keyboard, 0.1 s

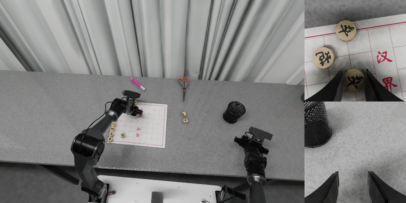R 480 826 343, 33 65 69, 90 -1 -43, 36. L -108 881 537, 12 91 40, 95 0 -30, 25. Camera 905, 0 82 57, 100 0 0

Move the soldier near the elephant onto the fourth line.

R> x1 L> x7
